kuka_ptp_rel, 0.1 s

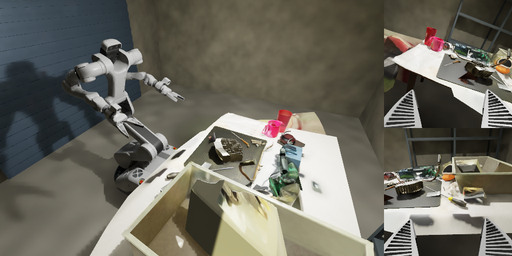R joints -142 4 8 -166 5 -23 6, 218 -262 181, 94 -1 -35, -1 -100 0, 119. L joints 140 -17 -9 -167 -18 30 -11, 222 253 187, 94 -1 -34, 10 -94 33, 119. Base. Camera 1034 -963 900, -41 72 -56, 87 50 0

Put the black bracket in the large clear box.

R: GRIP(119.1)
SET_base({forward 4.8, left 0.3, turn_left 0.21})
